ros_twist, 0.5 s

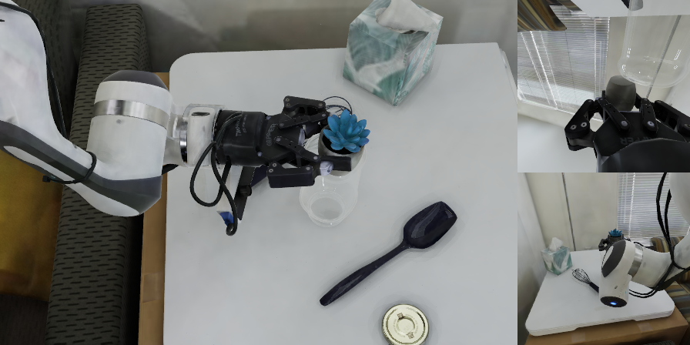R 711 60 225, 67 -73 15, 74 67 -4, 61. Camera 272 -341 1002, 34 46 -82, 81 -59 0

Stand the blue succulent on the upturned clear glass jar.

twist: {linear: {x: 0.000, y: -0.002, z: -0.006}, angular: {x: 0.00, y: 0.01, z: -0.01}}
gripper: {position: 0.021}
